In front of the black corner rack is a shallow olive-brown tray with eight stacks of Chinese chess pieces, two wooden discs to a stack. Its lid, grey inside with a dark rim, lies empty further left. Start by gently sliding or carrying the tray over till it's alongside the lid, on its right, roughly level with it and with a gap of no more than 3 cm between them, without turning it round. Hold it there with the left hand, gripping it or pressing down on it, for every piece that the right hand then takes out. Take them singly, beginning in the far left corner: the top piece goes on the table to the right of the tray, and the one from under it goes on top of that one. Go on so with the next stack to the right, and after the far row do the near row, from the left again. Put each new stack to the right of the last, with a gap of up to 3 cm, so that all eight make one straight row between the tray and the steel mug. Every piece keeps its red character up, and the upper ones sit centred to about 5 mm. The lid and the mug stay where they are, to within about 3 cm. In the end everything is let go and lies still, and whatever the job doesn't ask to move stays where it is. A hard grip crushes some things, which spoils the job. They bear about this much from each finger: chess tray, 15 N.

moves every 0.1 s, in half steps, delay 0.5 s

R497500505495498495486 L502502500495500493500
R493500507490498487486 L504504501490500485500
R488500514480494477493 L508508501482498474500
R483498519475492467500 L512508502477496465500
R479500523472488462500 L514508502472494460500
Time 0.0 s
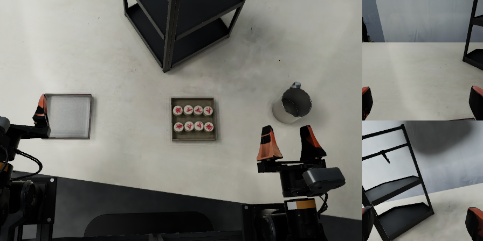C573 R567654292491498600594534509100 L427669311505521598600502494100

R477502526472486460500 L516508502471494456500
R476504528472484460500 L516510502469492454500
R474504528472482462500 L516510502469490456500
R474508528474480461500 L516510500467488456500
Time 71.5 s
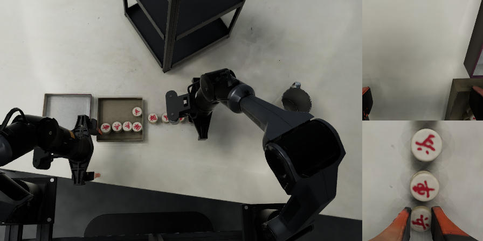C573 R526713313488599497491502600024 L464709286532595502498499600100

L500504498
L500504498
L499504496
L500504498
L500504498
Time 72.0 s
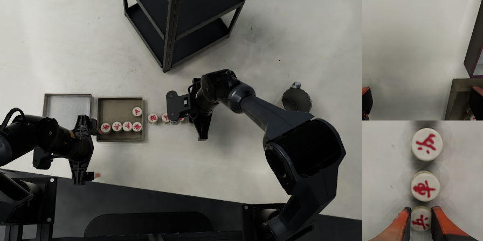C573 R526713312487599497492502600024 L464709286532595502498499600100

L500504498
R500500500500500500514 L499504496
R500500500500500500513 L499504496
R500500500500500500508 L500504498
L500504498
L499504496
L499504496
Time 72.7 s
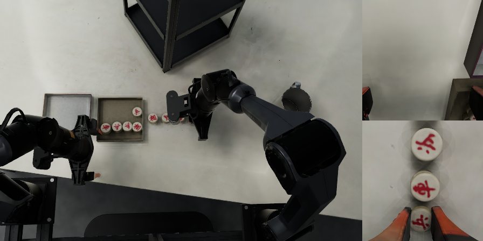C573 R526713312487599497492502600025 L464709286532595502498499600100

R500480500 L500504498
R500460500 L500504498
R486448504 L499504496
R475442506 L499504496
R449458508 L500504498
R428474507 L500504498
R436486503 L500504498
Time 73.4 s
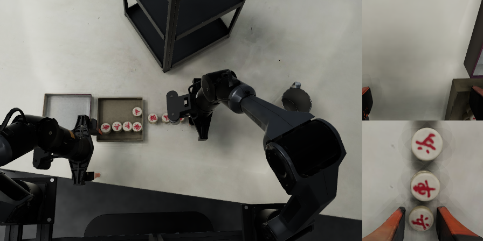C573 R526713312487599497492502600035 L464709286532595502498499600100

R434494502 L499504496
R430498502497502496500 L499504496
R440496503 L500504498
R436496503 L500504498
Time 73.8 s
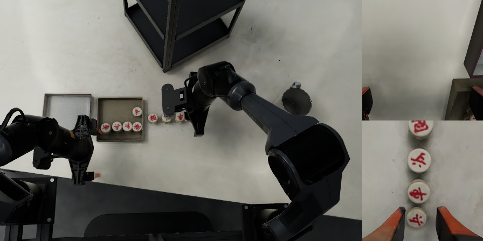C573 R521706314486599498493501600035 L464709286532595502498499600100

R428494505 L500504498
R438494505 L500504498
R438498503 L499504496
R442502503 L500504498
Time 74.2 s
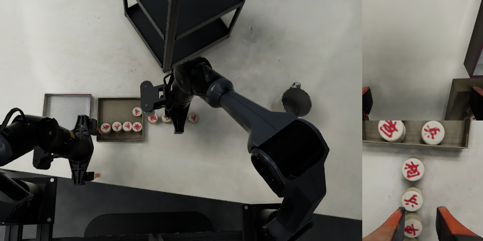C573 R509705315486599497494502600035 L464709286532595502498499600100

R444504502 L500504498
R460500500 L500504498
R472500500 L499504496
R480502501 L499504496
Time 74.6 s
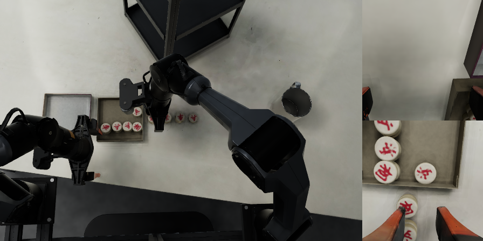C573 R498705316486599497494502600035 L464709286532595502498499600100

R486510500 L500504498
R492514499 L500504498
R496514499 L500504498
R498512500 L499504496
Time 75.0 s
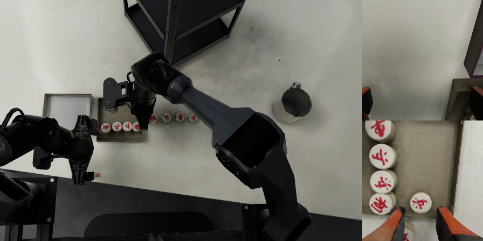C573 R490707316486599497494502600035 L464709286532595502498499600100

R498514500 L500504498
R498516500 L500504498
R498514500 L500504498
R498512500 L500504498
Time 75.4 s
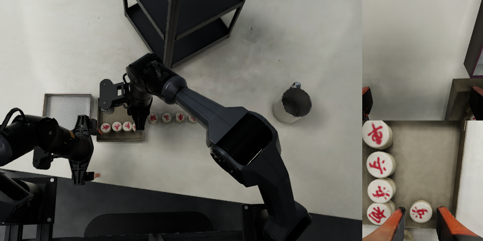C573 R488709316487599496494504600035 L464709286532595502498499600100

R498510498 L500504498
R498506498 L500504498
R498504498 L499504496
L500504498
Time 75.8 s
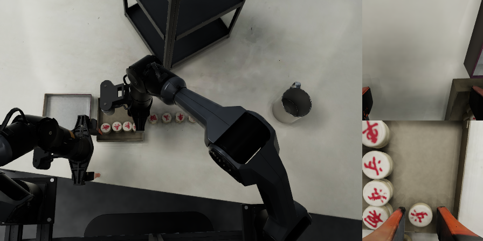C573 R488711316488599496494504600035 L464709286532595502498499600100

L500504498
L500504498
L499504496
L500504498
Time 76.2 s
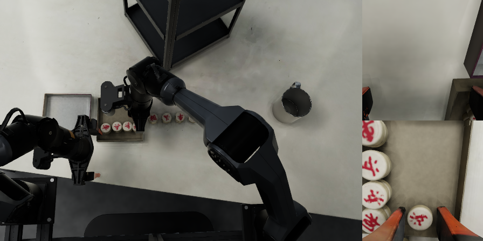C573 R488713316488599496495503600035 L464709286532595502498499600100

L499504496
L500504498
L500504498
L500504498
L500504498
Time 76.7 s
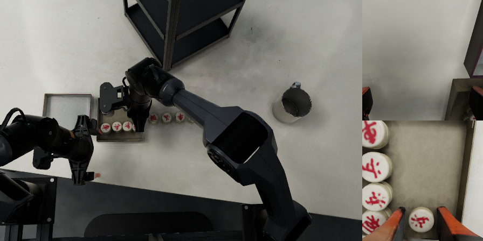C573 R487713316488599496494503600035 L464709286532595502498499600100

L500504498
R500500500500502500481 L500504498
R500500500500502500481 L500504498
R500500500500500500490 L500504498
R500500500500500500493 L500504498
R500500500500500500493 L500504498
R500500500500500500493 L499504496
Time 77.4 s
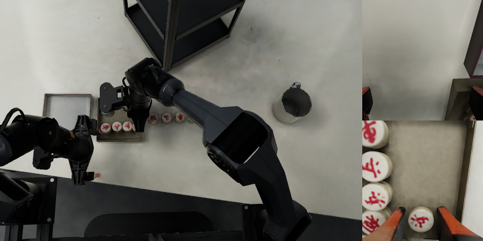C573 R487713316488599496494503600030 L464709286532595502498499600100

R498480500 L500504498
R496460501 L500504498
R496448501 L500504498
R496438501 L499504496
R508456499 L499504496
R520476497 L500504498
R548490495 L500504498
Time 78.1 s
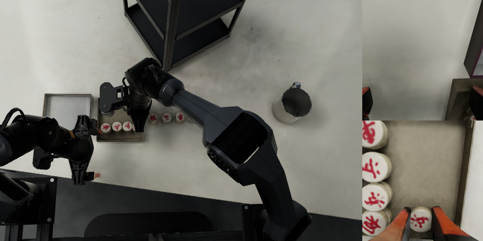C573 R487713316488599497494503600024 L464709286532595502498499600100

R574496495 L500504498
R569494500 L500504498
R569490502 L500504498
R573490499503498504490 L500504498
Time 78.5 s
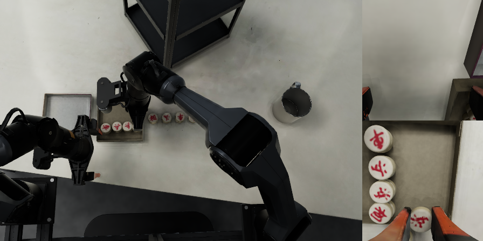C573 R487706316488599497494502600024 L464709286532595502498499600100

R563490499 L500504498
R564492499 L500504498
R570492498 L500504498
R560492497 L500504498
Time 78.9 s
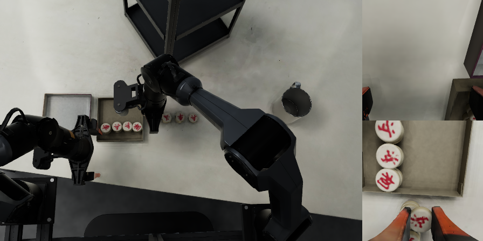C573 R497707315490599496494504600024 L464709286532595502498499600100

R558496497 L500504498
R554498496 L500504498
R550500497 L500504498
R542498498503498504490 L500504498
